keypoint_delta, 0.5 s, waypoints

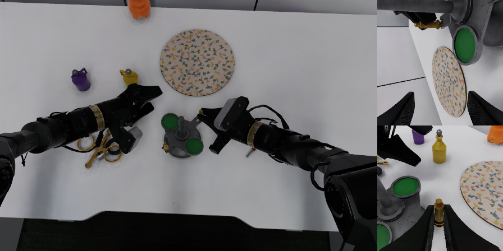R 38 792 284, -77 44 47, 52 0 85, 9. L -86 778 317, 78 41 46, -36 91 -21, 60. Camera 872, 0 95 31, 100 0 0

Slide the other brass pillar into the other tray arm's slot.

R498500496505501508495501493 L500500500498504499501495501
